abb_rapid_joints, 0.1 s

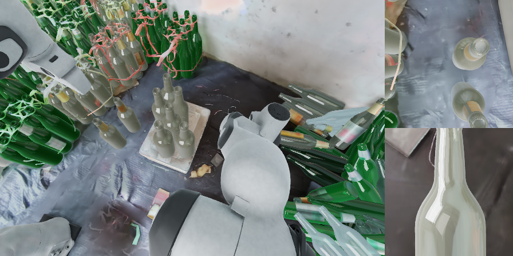R joints 4 31 -15 -113 12 143 -76, 601 -393 121, 0 0 -100, 98 21 0, 78. L joints 2 -11 -5 -123 -1 112 54, 492 249 405, 0 1 -100, -20 -98 0, 51. Camera 269 -223 866, 39 12 -91, 30 -95 0
T_ROB_R: MoveAbsJ [4.0,31.0,-14.9,-113.4,12.3,142.7,-75.9], vmax, fine, tool0;
T_ROB_R: g_MoveTo 77.8;
T_ROB_L: MoveAbsJ [1.7,-11.3,-5.0,-123.3,-0.9,111.9,53.9], vmax, fine, tool0;
T_ROB_L: g_MoveTo 51.4;

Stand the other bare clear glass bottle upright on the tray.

T_ROB_R: MoveAbsJ [3.2,33.9,-14.0,-112.8,13.3,145.1,-76.5], vmax, fine, tool0;
T_ROB_L: g_MoveTo 52.0;
